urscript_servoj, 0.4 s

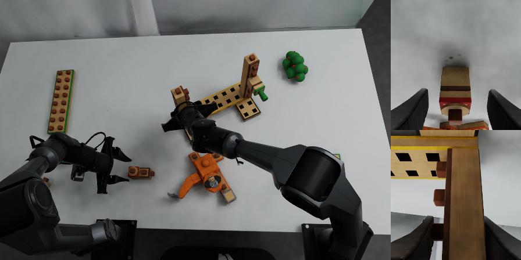R joints 55 120 -82 -58 25 -105, 365 96 112, 65 31 -70, -43 90 1, 43. L joints 23 91 -35 -31 56 -43, 194 281 54, 1 -48 -88, 100 -1 1, 55. Camera -2 -2 869, 37 8 -93, 2 -100 -8
servoj([0.9681, 2.0954, -1.4276, -1.0079, 0.4384, -1.8266]) # right
rq_move(145) # right
servoj([0.3963, 1.5951, -0.6062, -0.5436, 0.9690, -0.7480]) # left
rq_move(114) # left

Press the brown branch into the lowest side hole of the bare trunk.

rq_move(255) # right
servoj([0.3959, 1.6018, -0.6102, -0.5490, 0.9937, -0.7433]) # left
rq_move(118) # left
